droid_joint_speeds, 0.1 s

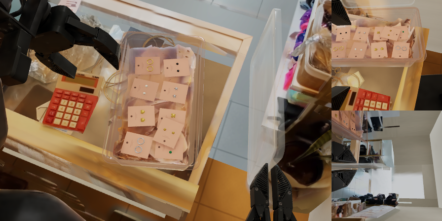R joints 79 -17 -12 -120 -24 -52 1, 177 -367 161, 100 -7 -3, -7 -100 -2, 12. L joints -68 33 -69 -102 -15 -31 -74, 374 -52 157, -4 -46 -89, 7 88 -46, 103. Camera 18 -186 731, 43 0 -90, 3 -100 1

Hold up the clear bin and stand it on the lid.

[-0.21, 0.24, -0.21, 0.22, 0.74, 0.11, -0.27, 1.00, 0.00, 0.00, 0.00, 0.00, 0.00, 0.00, 0.00, 0.00]
